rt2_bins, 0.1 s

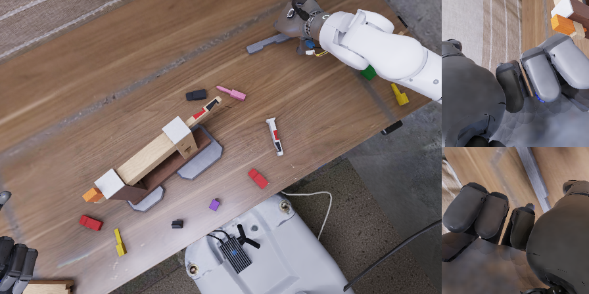R 653 -400 92, 4 -33 -94, -100 7 -6, 51, tips -26 -134 239, -24 -190 239, -4 -138 138, 19 -142 130, 32 -145 124. L 552 264 361, 50 -85 15, 46 12 -88, 62, tips -56 133 232, -54 204 232, -18 138 131, 4 142 127, 22 145 123. Camera 386 2 768, 18 -11 -98, -54 -84 0

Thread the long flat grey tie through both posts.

0 128 125 121 132 128 125 114 128 128 128 128 128 128 128 128 128 128 128 128 128 128 128 128 128 128 128 128 128 81 128 128 128 128 128 128 128 128 128 128 128 128 128 128 128
